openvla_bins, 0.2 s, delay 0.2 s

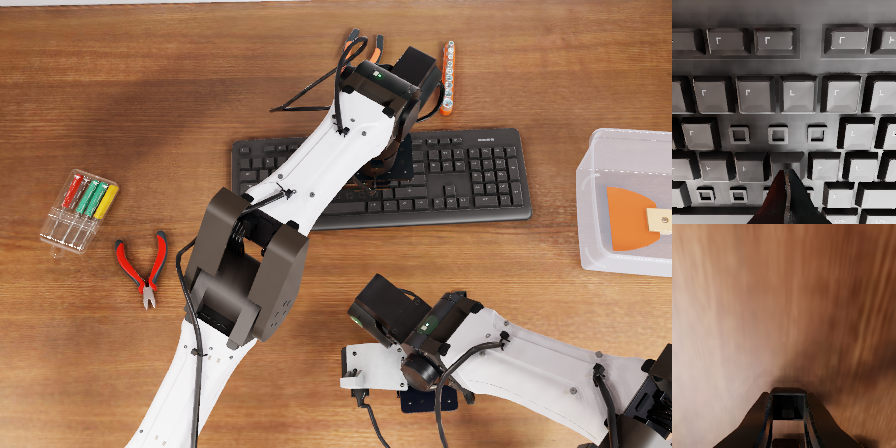R 104 199 869, 0 37 93, -5 -93 37, 16. L 45 -60 951, -3 30 95, 100 -3 4, 0. Camera 897, 1 -36 -93

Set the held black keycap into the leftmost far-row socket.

127 126 128 129 127 128 31 126 128 103 138 158 116 73
